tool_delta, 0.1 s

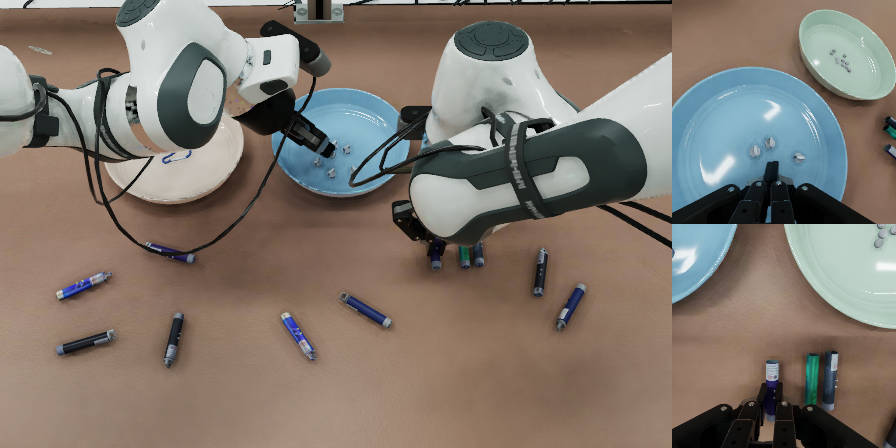R 138 830 519, -3 100 -1, 100 3 2, 12. L -10 815 672, 57 81 12, 58 -30 -76, 2. Camera 854, 1 83 55, 100 -1 0

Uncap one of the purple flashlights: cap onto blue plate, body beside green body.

R506507507497501501488 L496495504500500500498
